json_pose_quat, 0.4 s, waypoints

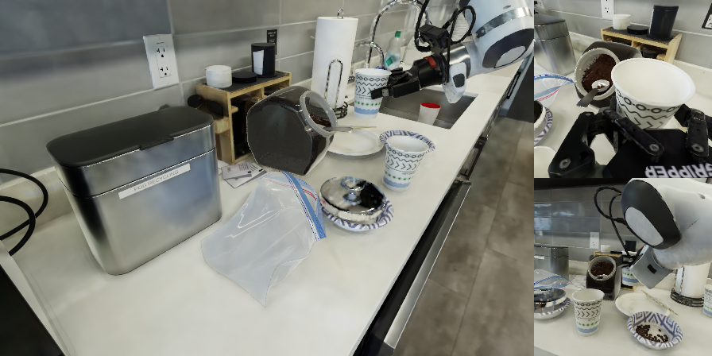R 651 -21 187, 49 80 -35, 85 -53 -1, 77. Camera 84 562 408, 75 -38 -54, -45 -89 1
{"arm": {"position": [0.651, -0.021, 0.187], "rotation": [0.280, -0.719, -0.397, -0.498], "gripper": 0.077}}

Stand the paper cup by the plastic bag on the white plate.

{"arm": {"position": [0.710, -0.028, 0.091], "rotation": [0.263, -0.727, -0.378, -0.508]}}
